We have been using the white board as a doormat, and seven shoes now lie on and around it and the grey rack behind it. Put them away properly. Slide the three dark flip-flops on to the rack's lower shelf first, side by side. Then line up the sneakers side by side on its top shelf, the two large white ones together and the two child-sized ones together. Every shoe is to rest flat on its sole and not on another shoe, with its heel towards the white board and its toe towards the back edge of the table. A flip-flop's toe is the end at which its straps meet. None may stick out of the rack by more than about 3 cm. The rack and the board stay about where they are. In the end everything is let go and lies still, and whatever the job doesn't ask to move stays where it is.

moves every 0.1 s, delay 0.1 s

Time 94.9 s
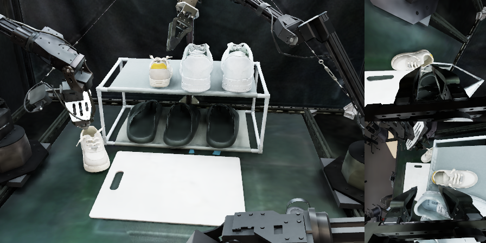C528 R491570483453581466488533594060 L431619465487590542472456585029

R507482496
R505485496
R505487496
R505487497
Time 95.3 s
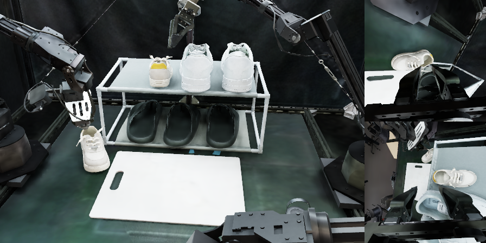C528 R491568482453581466487532594060 L431619465487590542472456585029

R505487497
R504486496
R504489498
R502494498
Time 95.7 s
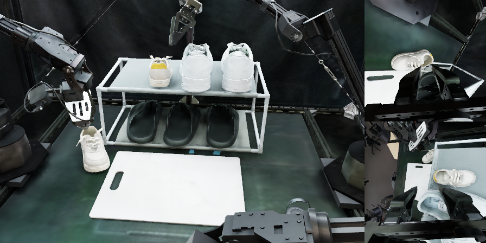C528 R492566482452581466487532594060 L431619465487590542472456585029

R501498500
hold
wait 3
L498503510
L497506520
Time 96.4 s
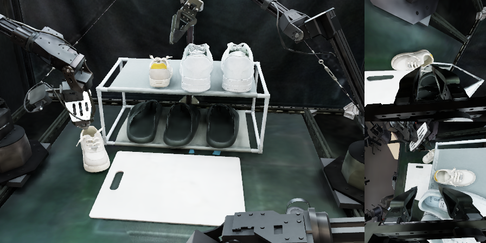C528 R493565481452581466487532594060 L431619465487590542472456586029

L496514530
L497520533
L498519526
L498520520
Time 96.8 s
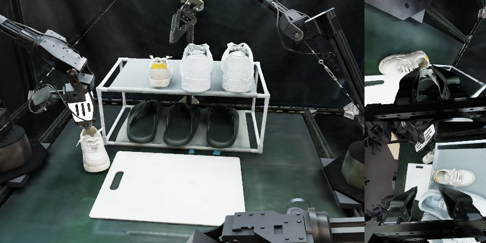C528 R493565481451581466487532594060 L430624474487590541471457585029

L496523515
L497522513
L498518512
L499510508
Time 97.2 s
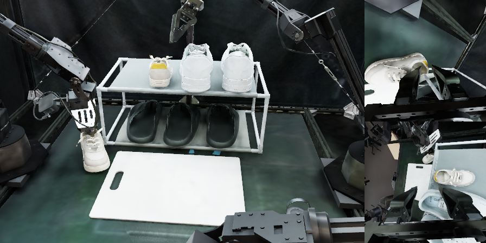C528 R492565481451580466487531594060 L430632479488590541472457586029

L498504505
L499501503500500500471
L499500503500500500471
L498500503500499501484
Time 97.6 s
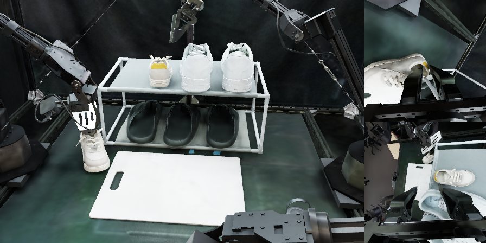C528 R492565481451580466487531594060 L430633480488590541472457586011

L498500502500499501493
L498500502500499501494
L499500501500500500494
L500492499
L500484497
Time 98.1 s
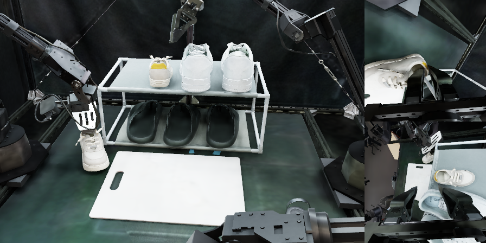C528 R492565481451580466487531594060 L429633480487590541472457586007

L502474491
L505467486
L507470484
L507476485
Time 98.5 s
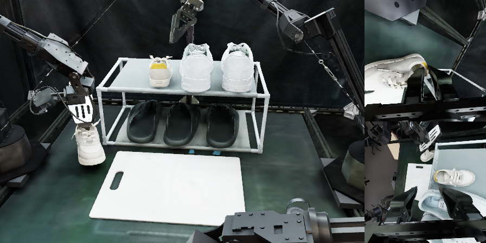C528 R492565481451580466487532594060 L427626478485590541471456585007

L506485490
L507491494
L507494497
L508495497
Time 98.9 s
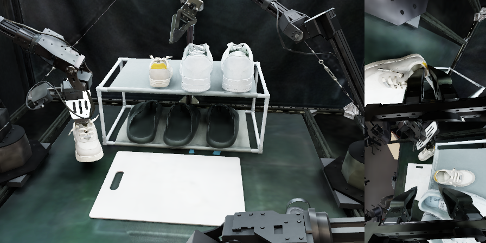C528 R492565481451581466487532594060 L427623475485590541472456585007

L508495497
L508495497
L506496498
L504498499
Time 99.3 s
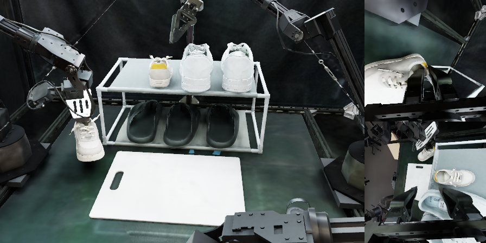C528 R492565481451581466487532594060 L428622475486590541472457586007

L501499500
L501499500
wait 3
L500496498499496500494
L499491495498492499494
L499485493497485498494
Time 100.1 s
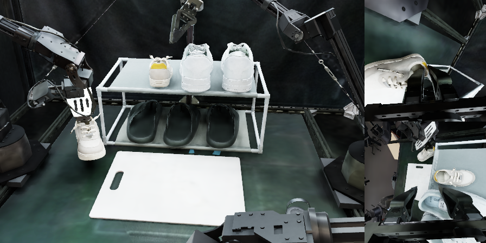C528 R492565481451581466487532594060 L429620474487591540470457585007

L500480492497481497494
L500478492497479497494
L500477492497478497494
L501476494497477497494
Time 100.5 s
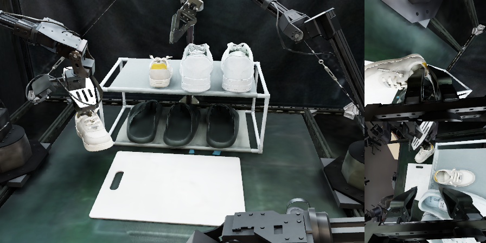C528 R492565481451581466487532594060 L429614471482592534451462578007

L501476494497476497494
L500476494497476498494
L501476495497476498494
L502477495497477498494
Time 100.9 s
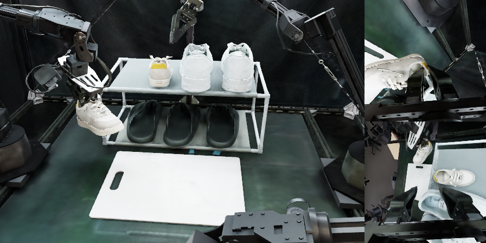C528 R492565481451581466487532594060 L430605468478594526430466563007

L502477495497476497494
L502478495497476498494
L502478495497477498494
L503478496497477498494
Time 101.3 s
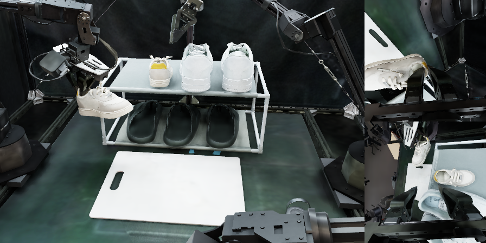C528 R492565481451581466487532594060 L431596466476596516414471541007

L503479496497477497494
L503479497497476497494
L503480498497476498494
L504482500498476498494
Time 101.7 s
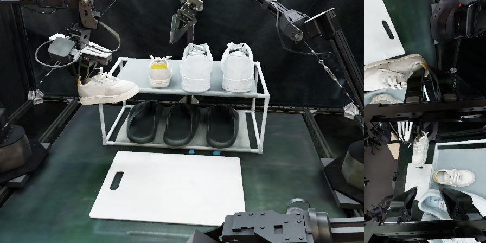C528 R492565481451581466487532594060 L432588464476597507405475517007

L504484501498477499494
L505487503497477499494
L505488505497476499494
L506489507498476499494
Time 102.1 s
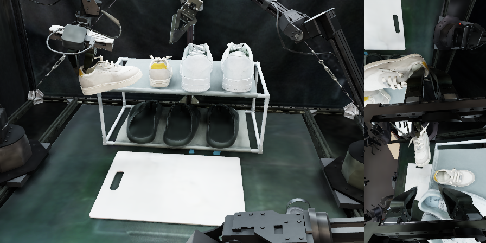C528 R492565481451581466487532594060 L433583465477597499403477490007

L506490507498476500494
L507491508497477500494
L508492509497477500494
L509493510497476500494
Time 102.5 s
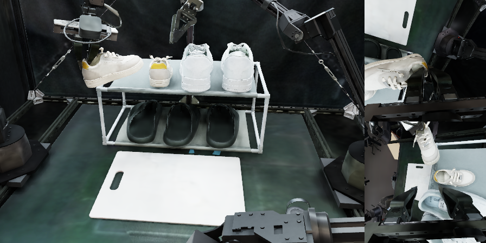C528 R492565481451581466487532594060 L435579467479597491410477464007

L510494509497476501494
L512495510497477501494
L514495511497477501494
L516496512496477502494
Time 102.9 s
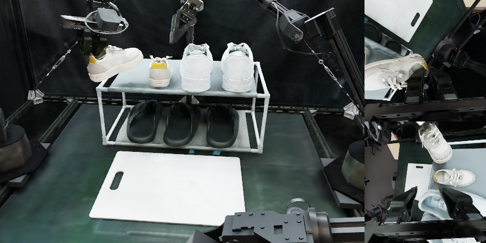C528 R492565481451581466487532594060 L438577470482597483424475440007

L517496512495477502494
R505498496501500499500 L518497513495477502494
R510496493502500498500 L519497513495478502494
R520490484505500498500 L520497514495478503494
